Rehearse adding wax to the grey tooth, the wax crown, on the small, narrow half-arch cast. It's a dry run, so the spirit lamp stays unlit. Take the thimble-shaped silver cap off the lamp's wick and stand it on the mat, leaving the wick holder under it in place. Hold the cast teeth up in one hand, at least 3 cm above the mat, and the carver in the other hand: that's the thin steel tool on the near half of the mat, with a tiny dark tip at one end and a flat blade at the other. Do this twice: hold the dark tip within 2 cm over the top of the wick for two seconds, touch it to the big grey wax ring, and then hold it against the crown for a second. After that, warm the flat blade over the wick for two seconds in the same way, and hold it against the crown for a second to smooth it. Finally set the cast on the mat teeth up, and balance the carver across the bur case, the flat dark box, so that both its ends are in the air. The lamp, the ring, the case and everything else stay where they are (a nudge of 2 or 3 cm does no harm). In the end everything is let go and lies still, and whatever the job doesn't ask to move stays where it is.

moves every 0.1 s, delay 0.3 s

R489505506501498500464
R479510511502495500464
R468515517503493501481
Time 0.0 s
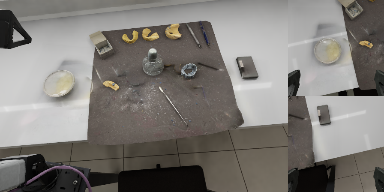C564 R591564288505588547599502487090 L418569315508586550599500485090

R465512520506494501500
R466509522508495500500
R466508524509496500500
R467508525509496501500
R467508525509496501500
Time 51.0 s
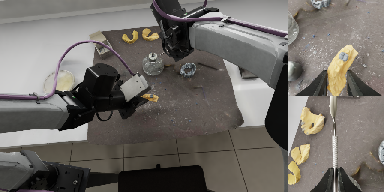C564 R516616351508580559550548428005 L492629305571561535544501410023

R497492506504501503496
R498497503
hold
hold
R501501498
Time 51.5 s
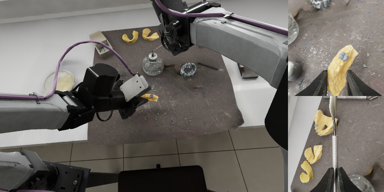C564 R514611355505576564548555431005 L492629305571561535544501410023

R501501498
R501502498
R501501498
R501501498
R501502498
R501501498
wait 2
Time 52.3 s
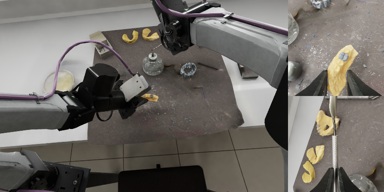C564 R514611355505576565547556431005 L492629305571561535544501410023

R500498500
R500498500
R500498500
R500498500
R500498500
R500498500
R500498500
R500498500
R500498500
R500497501
R499497501
R499497501
R499497501
R499497501
R499497501
R500497501
R500498501
R500497501
R500498501
R500497501
R499498501
R500498501
R500498500
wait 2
R511494500
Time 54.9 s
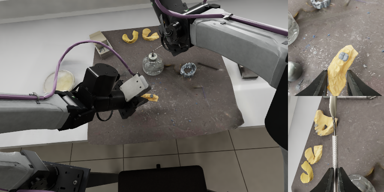C564 R514611355505576564547555431005 L492629305571561535544501410023

R521489499
R534492492498502499496
R541499484496502498496
R539508479494502497496
R535515476493502496496
R534518475493502496496
R536518474493502496496
R527513481495501497496
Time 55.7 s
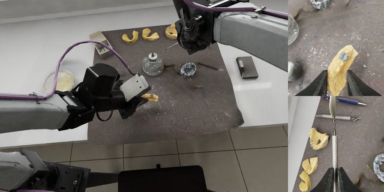C564 R526607352509577563544554428005 L492629305571561535544501410023

R527510483495502498496
R529512481495502498496
R535516475493503497496
R528515480494502497496
R528517490495501497496
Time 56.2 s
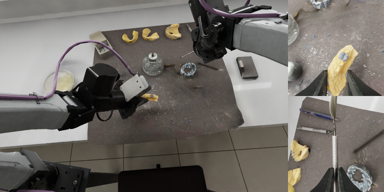C564 R540611344516581557541547422005 L492629305571561535544501410023

R530522496496499498496
R526522496496499498496
R526527501496498498496
R520530508498497499496
R511539506497496499496
